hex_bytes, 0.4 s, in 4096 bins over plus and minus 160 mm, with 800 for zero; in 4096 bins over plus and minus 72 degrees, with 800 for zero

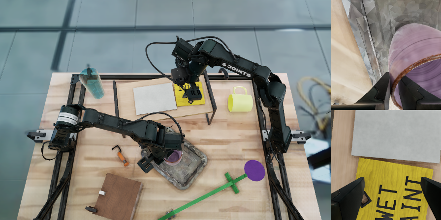R 61 871 503, -34 93 -11, -26 2 97, 61. L -12 976 239, 19 97 -16, 74 -4 67, 8. Camera 1072, -1 91 43, 100 1 0

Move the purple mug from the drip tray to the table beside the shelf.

8008008008008008004147D2801755800800800FFF
